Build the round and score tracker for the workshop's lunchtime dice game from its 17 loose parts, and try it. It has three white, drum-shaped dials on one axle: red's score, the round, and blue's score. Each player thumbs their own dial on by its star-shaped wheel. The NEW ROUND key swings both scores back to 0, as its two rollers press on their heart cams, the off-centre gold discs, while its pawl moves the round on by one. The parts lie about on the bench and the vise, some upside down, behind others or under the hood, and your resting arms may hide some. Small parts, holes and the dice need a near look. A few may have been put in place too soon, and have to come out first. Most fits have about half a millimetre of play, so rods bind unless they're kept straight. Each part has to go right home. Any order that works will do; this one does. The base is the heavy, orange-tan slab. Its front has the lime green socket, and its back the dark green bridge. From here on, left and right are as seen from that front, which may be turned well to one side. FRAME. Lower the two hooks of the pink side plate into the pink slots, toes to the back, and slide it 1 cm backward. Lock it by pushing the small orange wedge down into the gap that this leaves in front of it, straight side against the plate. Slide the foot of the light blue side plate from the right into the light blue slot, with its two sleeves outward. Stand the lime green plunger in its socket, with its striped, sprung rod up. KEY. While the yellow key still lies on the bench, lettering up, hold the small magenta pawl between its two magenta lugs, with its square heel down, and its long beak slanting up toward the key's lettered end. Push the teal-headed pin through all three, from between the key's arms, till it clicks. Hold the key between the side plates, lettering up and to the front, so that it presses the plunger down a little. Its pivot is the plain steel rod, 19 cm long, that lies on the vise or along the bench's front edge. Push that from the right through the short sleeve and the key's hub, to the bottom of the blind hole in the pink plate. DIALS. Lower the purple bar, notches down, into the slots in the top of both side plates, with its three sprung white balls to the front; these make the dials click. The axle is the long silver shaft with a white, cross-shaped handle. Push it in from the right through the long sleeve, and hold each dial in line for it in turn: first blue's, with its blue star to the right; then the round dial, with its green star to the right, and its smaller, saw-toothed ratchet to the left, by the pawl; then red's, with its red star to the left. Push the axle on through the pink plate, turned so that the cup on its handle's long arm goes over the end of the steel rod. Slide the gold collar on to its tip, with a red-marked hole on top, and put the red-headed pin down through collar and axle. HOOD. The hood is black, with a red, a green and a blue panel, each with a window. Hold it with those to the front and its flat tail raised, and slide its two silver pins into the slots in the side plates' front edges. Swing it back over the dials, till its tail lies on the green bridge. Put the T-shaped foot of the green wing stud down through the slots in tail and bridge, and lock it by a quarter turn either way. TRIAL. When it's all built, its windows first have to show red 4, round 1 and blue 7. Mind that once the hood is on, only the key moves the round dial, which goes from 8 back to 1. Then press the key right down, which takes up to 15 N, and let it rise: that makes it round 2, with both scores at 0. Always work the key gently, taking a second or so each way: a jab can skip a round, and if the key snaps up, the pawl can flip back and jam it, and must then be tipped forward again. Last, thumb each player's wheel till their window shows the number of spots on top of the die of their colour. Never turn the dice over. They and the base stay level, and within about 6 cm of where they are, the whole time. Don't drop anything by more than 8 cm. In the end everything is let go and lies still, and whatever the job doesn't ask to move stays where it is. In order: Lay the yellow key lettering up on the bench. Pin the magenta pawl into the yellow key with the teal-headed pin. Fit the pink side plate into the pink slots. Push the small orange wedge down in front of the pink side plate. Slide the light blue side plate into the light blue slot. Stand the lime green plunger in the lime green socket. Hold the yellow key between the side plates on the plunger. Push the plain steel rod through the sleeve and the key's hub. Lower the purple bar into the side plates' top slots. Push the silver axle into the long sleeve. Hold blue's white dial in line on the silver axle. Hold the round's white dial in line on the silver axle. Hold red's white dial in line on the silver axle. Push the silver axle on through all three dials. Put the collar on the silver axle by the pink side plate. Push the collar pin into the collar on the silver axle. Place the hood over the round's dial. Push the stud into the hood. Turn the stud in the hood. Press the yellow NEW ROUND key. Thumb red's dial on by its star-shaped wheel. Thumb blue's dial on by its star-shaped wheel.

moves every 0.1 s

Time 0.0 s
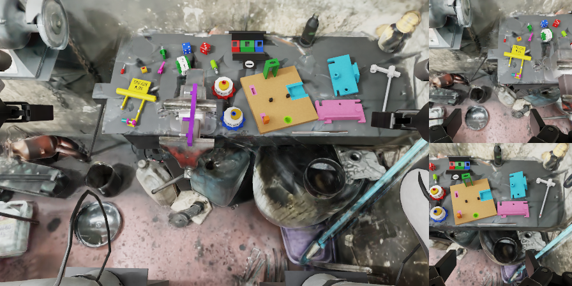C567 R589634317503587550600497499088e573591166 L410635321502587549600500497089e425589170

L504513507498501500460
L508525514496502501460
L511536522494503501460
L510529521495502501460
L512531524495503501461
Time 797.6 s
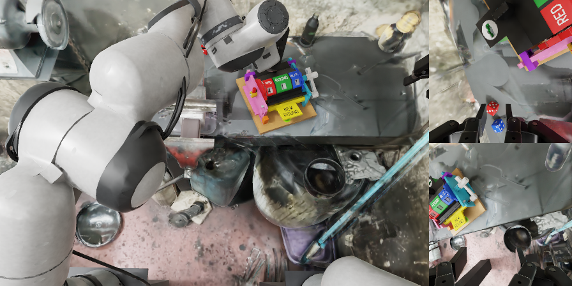C567 R622658350472595515590532471066e582563240 L518694407489587547477544413029e458596286

L469500508507476483500
L469500508507476483500
L470501509507476483500
L470501509506476482500
L471501509507476482500
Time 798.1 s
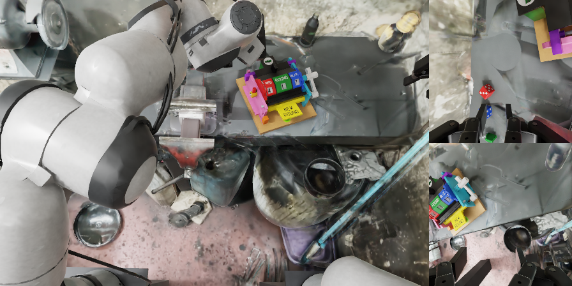C567 R622658350472595515590532471066e582563240 L505696411490587549513550414029e455593286

L471501510507476482500
L471502510507476483500
L471502510507477483500
L472503510507477483500
L473503510507477482500
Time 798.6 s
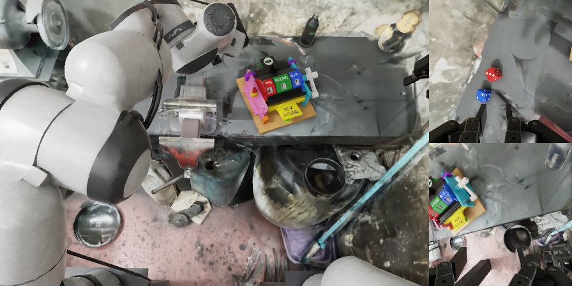C567 R622658350472595515590532471066e582563240 L492699415490585551546549426029e452592286

L474503510507477483500
L475504510507477483500
L476505511507478483500
L477506511507478483500
L478508512507478484500
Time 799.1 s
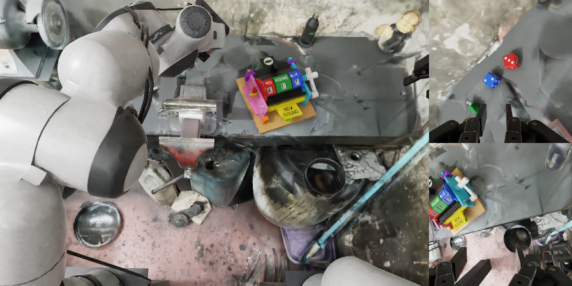C567 R622658350472595515590532471066e582563240 L480702418490585553573542446029e451592287

L479510514507478484500
L480511515508478484500
L482513516508479484500
L482514516508479485500
L483514516508479485500
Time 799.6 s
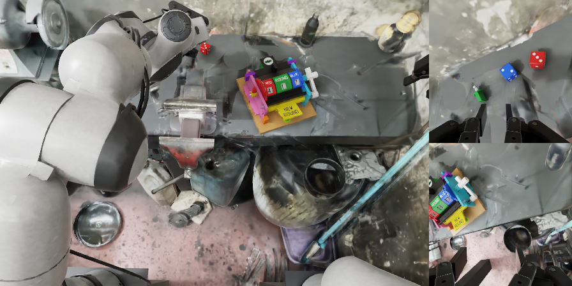C567 R622658350472595515590532471066e582563240 L468707420490584553591529471029e450594289

L484514516508479486500
L485514517508479486500
L486515517508479486500
L488514517509480486500
L490513517509483488500
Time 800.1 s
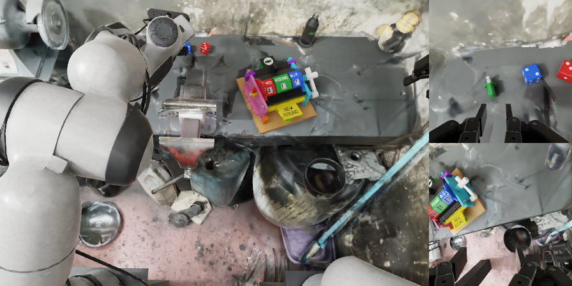C567 R622658350472595515590532471066e582563240 L459713423488583554599514499029e451598292

L493510517508485490500
L499506515507490492500
L502503515507492493500
L503501516507493494500
L502502516507493495500
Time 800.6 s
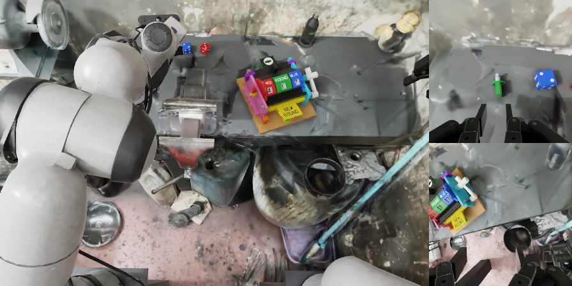C567 R622658350472595515590532471066e582563240 L455717423488583554599506513029e452601293

L501502517507493495500
L501503517507493495500
L502503517507494495500
L505500517507496496500
L507498517506498498500
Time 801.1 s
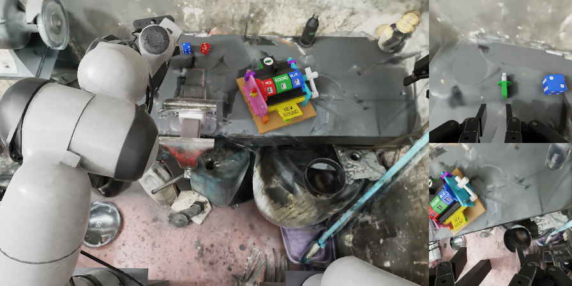C567 R622658350472595515590532471066e582563240 L453720424487583554598501520029e452603294

L507496516506499498500
L508495516506499499500
L508495516506500499500
L508495515506500499500
L507497513504500499500
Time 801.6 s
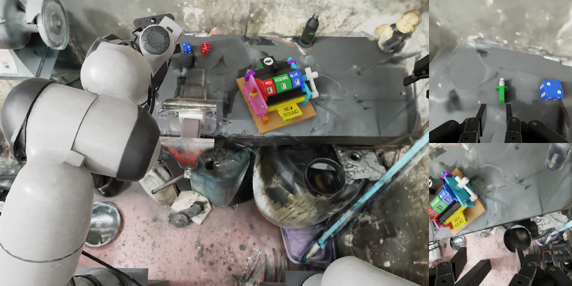C567 R622658350472595515590532471066e582563240 L454719426488581557598500521029e453604295

L505499508
L502500505
L500500502
hold
hold
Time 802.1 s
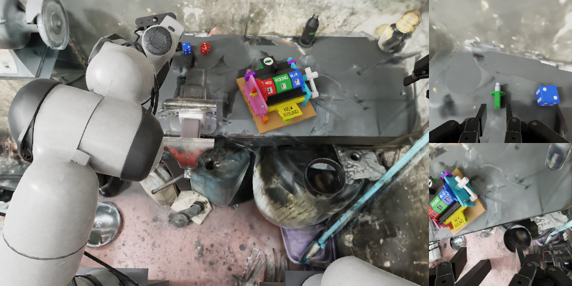C567 R622658350472595515590532471066e582563240 L455719428488580558598499521029e454606296

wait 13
L500504501
L499510503
L499515505
L498520508
L499523510
L500522513
L501518514
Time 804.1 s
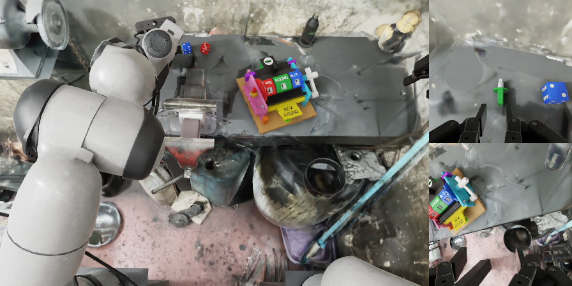C567 R622658350472595515590532471066e582563240 L453724428487581557598499522029e454609297

L501516516
L502514516
L502513515
L502513515
L501513515
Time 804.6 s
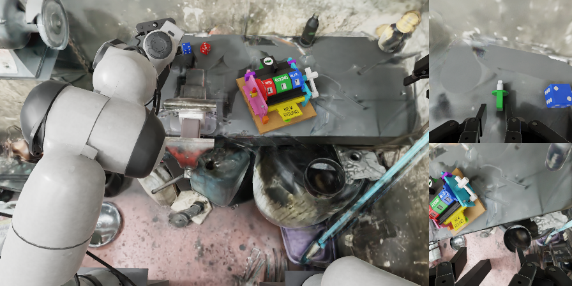C567 R622658350472595515590532471066e582563240 L453727430487581557597499522029e453612299

L501513515
L501511513
L502509511
L502508509
L503507508
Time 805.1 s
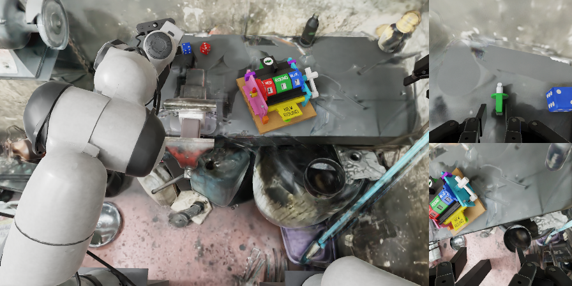C567 R622658350472595515590532471066e582563240 L453728432488581558597499522029e453614300

L502506508
L502506508
L501506507
L501505505
L501503503
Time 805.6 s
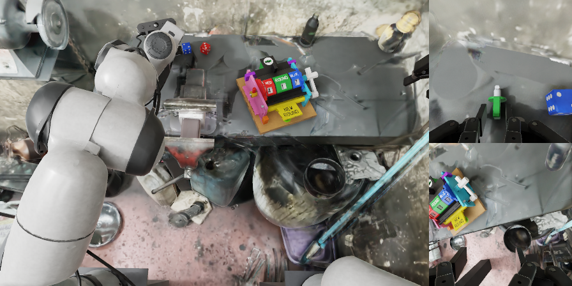C567 R622658350472595515590532471066e582563240 L453730433488581558598499522029e452616301

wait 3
L499499498
L499499498
L499499498
L499499498
L499499498
L499499498
L499499498
L499499498
L499499498
L499499498
L499499498
L499499498
L499499498
L499499497
L499499497
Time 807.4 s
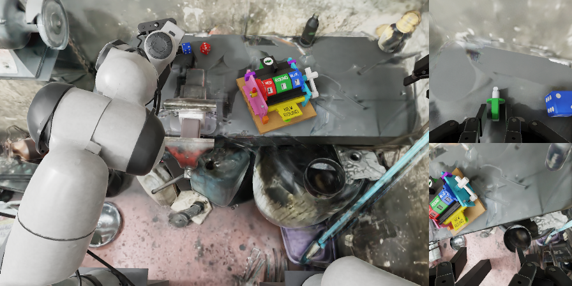C567 R622658350472595515590532471066e582563240 L454730434488580558598499521029e452617301

L499499497
L500499498
hold
hold
hold
